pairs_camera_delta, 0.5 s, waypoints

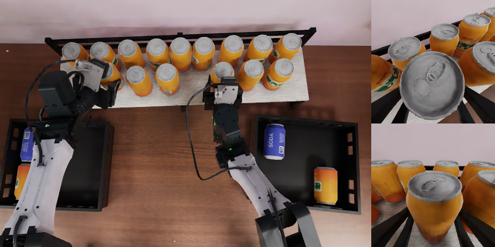R 106 -133 724, 2 -93 38, 100 1 -4, 65. L -226 -134 707, 32 -63 71, 91 41 -5, 66. Camera 849, -1 -19 -98

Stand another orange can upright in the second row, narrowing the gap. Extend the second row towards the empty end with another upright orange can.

R: position x=+5 y=-3 z=+3 rotation rx=+1.2 ry=-0.6 rz=+1.6 grip=-41 | L: position x=+9 y=+10 z=+15 rotation rx=-1.5 ry=+2.7 rz=+2.6 grip=-41
